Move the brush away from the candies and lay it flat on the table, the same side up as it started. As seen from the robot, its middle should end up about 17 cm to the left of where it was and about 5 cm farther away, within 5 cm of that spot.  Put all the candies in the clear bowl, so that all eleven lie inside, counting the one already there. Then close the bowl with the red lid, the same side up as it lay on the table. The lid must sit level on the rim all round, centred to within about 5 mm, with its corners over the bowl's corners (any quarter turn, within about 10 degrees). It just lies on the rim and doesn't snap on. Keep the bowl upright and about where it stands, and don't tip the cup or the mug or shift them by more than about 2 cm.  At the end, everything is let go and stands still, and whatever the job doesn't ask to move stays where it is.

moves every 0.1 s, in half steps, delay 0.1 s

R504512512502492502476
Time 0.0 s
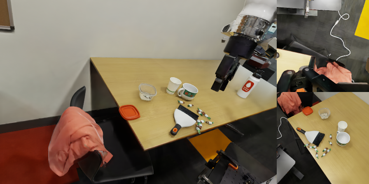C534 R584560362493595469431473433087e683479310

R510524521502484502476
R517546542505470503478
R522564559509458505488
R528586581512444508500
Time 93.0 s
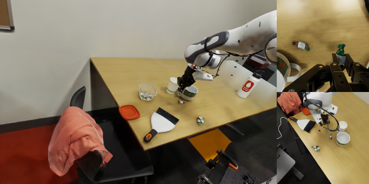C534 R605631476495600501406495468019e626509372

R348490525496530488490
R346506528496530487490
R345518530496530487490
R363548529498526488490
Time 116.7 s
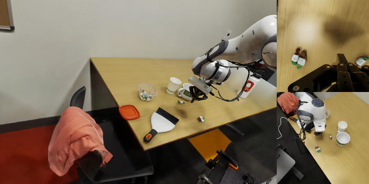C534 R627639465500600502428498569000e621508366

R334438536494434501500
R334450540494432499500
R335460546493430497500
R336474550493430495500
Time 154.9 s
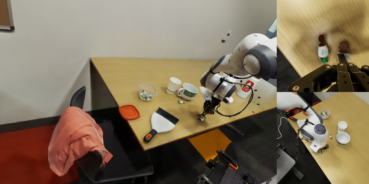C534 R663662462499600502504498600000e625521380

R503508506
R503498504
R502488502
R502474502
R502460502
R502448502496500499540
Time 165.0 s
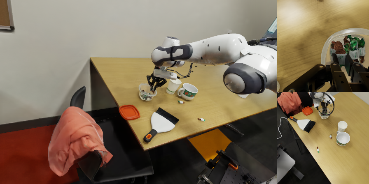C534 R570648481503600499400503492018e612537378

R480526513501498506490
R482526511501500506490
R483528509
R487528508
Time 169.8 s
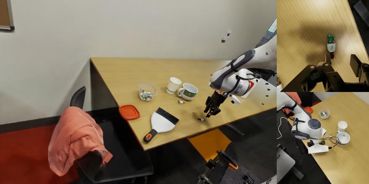C534 R660651454500600499501499400040e651500376

R502504512
R499504506
hold
hold
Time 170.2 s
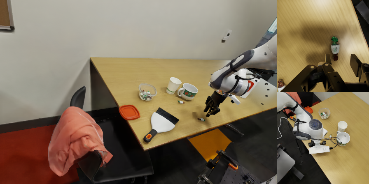C534 R660651455500600499501499400040e651501377

hold
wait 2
R500514498500494500500
R497528496500488500500
R499544496500490500500
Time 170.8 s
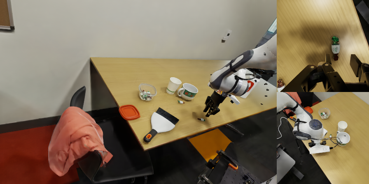C534 R659653455500600500504500400040e651502378

R501556496500492498500
R502554500
R500550502
R501540506
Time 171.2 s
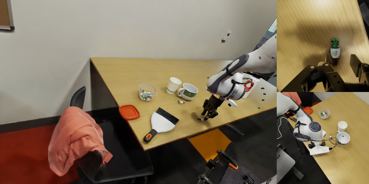C534 R659660454501600499506499400040e650506381

R501532506
R501522506
R501514504
R501506504
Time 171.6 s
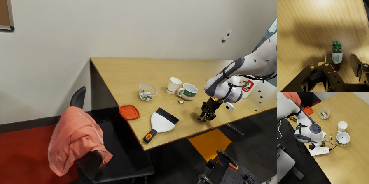C534 R660664454501600499506499400040e650508383

R499502504
R498500502500500502492
R500500502500500502492
R500500500500500502489
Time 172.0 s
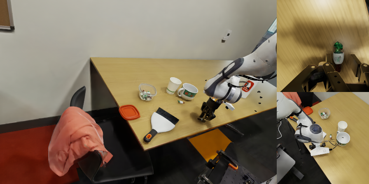C534 R659664454501600500506499400032e650509384

R502500500500500500495
R500498500500500500490
R498498500500500500495
R498498500500500500474
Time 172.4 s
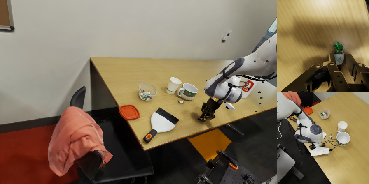C534 R660664455501600500506500400021e651509384

R500498498500500500479
R500498498500500500481
R500496498500500500483
R500480498500500500483
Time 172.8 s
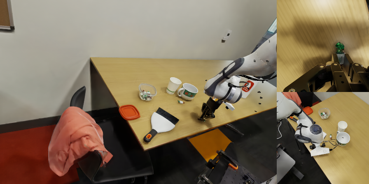C534 R659663455500600500506500400017e651508383

R500462498500500500484
R490434502500504500490
R480408501500508498490
R447392501496524499490
R417386500496538499490
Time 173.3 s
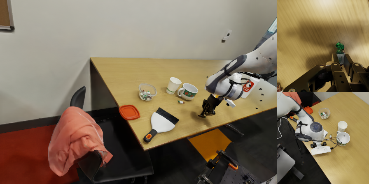C534 R657655459500600502503502400017e649505380

R381394506494554499490
R360404511494564499490
R349420521493572497490
R348432527493576495490
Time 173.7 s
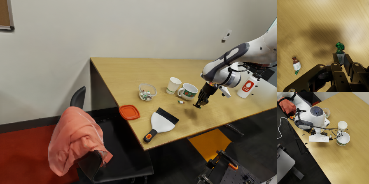C534 R636641462498600502475501403016e642499372

R351444533493578495490
R355454540495580493490
R356464546495580493490
R354474551494580491490
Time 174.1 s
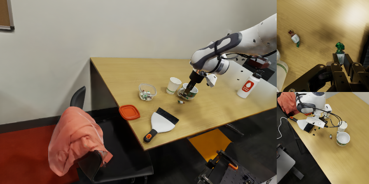C534 R607631467496600501437499422016e632502369

R349482554494582491490
R345488556494582491490
R341498559495582493490
R340508561497582492490
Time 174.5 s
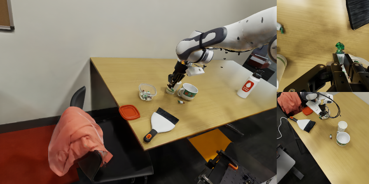C534 R583627473496600500412496453016e622512370

R352534559496576490490
R365558555496570490490
R404582542498552488490
R437598535498536490490
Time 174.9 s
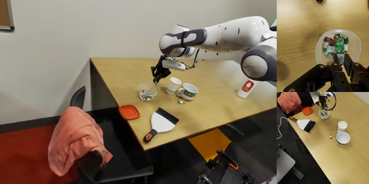C534 R563634479496600500402496483017e614528375

R468596526498522490490
R487584520499514492490
R498564512499510492490
R499550508497508494490
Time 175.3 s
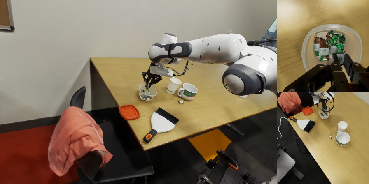C534 R560646481498600500401498489017e612540378

R497528505499506496490
R496512503499506496490
R496502501499506496490
R496498501499506496490
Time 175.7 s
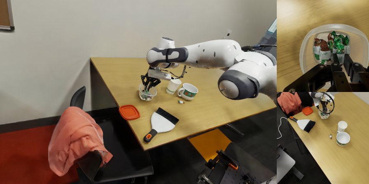C534 R560650482498600500401498489017e612544379

R500498500497504496490
R502500500497504496490
R504502497497504496490
R504502499
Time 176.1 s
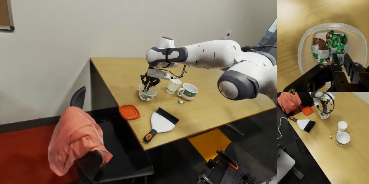C534 R560650482499600499400498491017e612545380

R504500499
R504498499
R504498501
R504498501
